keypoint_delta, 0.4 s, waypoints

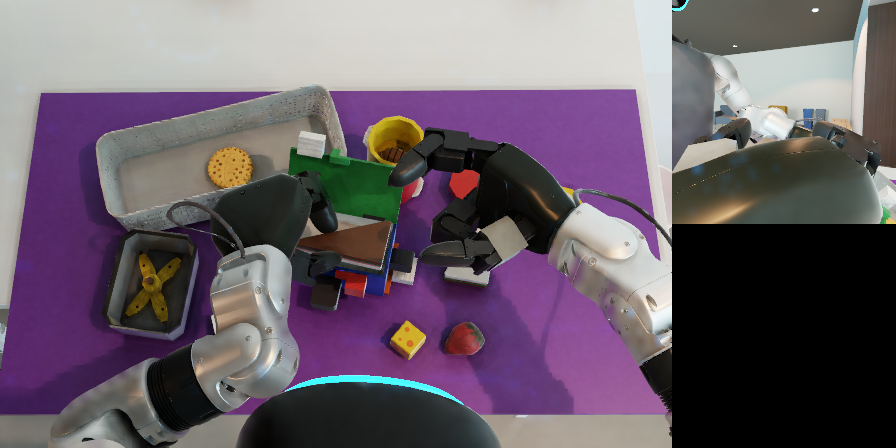R 52 630 260, -88 -34 -32, -34 0 94, 58, tips -32 48 137, -34 115 128, -56 41 57. L -19 759 285, 51 86 5, -4 -3 100, 19, tips 1 70 130, 4 95 133, 44 42 57. Camera 855, -1 93 37, 100 1 0

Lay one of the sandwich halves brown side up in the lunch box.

R500500500503500494499500504t500501500i500499500 L495518496503497491503497529t500500500i500500500
